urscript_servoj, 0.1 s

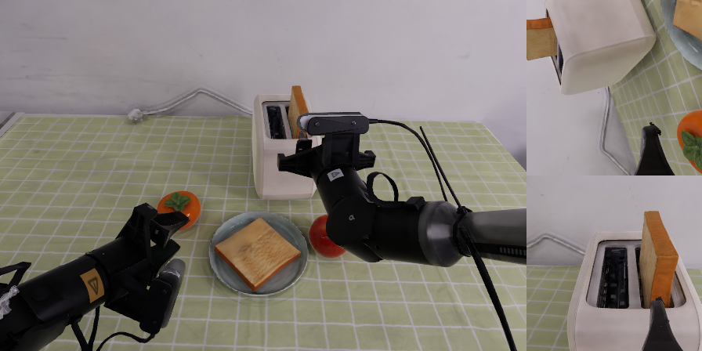R joints 42 105 -59 57 -46 -40, 450 -66 213, 98 9 -16, 9 -100 -2, 37. L joints -19 71 -19 26 -26 78, 299 148 151, 79 -46 -41, -27 33 -90, 44. Camera 10 31 532, 74 -2 -68, -1 -100 2
servoj([0.7314, 1.8255, -1.0332, 0.9906, -0.8023, -0.6986]) # right
rq_move(161) # right
servoj([-0.3275, 1.2446, -0.3292, 0.4514, -0.4511, 1.3678]) # left
rq_move(143) # left

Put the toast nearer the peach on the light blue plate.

servoj([0.7335, 1.8305, -1.0370, 0.9924, -0.8071, -0.7020]) # right
rq_move(162) # right
servoj([-0.3232, 1.2416, -0.3155, 0.4464, -0.4466, 1.3634]) # left
rq_move(141) # left
